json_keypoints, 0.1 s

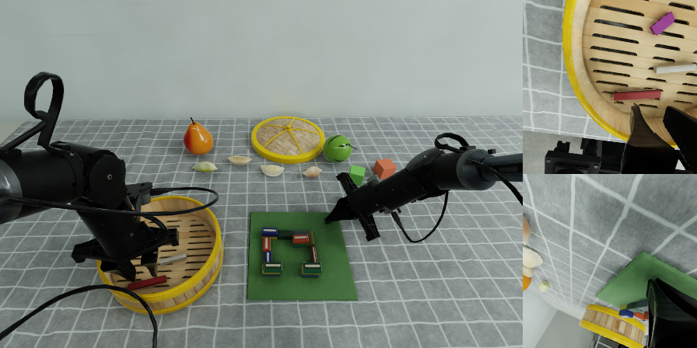R 382 -130 19, 10 60 -79, -89 -30 -34, 0. L 241 221 74, -2 -1 -100, 19 -98 1, 30. Camera 4 27 507, 73 -1 -68, -1 -100 0
{"right": {"points": [370.5, -202.1, 114.4, 391.4, -126.9, 22.7, 373.5, -132.9, 15.9]}, "left": {"points": [243.8, 222.2, 193.7, 245.8, 196.2, 74.0, 236.3, 244.9, 73.5]}}

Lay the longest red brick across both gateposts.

{"left": {"points": [243.6, 228.1, 188.8, 249.0, 203.9, 68.8, 237.0, 252.3, 68.9]}}
